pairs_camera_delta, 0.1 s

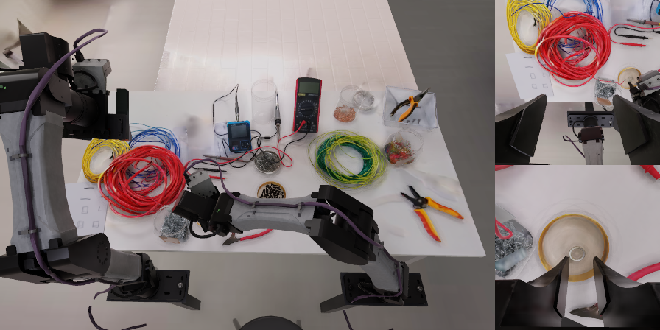R -101 146 862, -25 -6 97, 87 -45 20, 32. L -308 -67 652, 2 -1 100, 100 3 -2, 87. Camera 843, -2 -49 -87

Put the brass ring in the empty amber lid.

R: position x=+3 y=+3 z=-6 rotation rx=+0.3 ry=-0.8 rz=+1.0 grip=+1 | L: position x=+0 y=+0 z=+0
